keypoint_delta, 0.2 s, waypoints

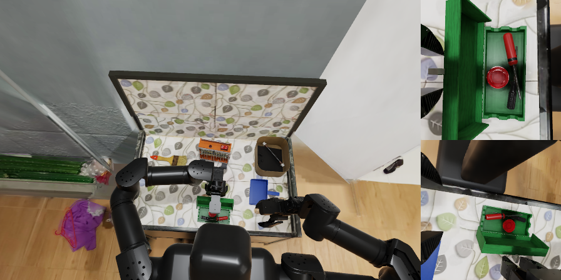R 215 1088 171, -45 89 -4, -8 0 100, 60. L 28 1183 291, -1 100 0, -100 -1 9, 43. Camera 1262, 0 90 44, 100 0 0

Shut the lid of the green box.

R500501500501500495500500504 L500500490496500500504500500
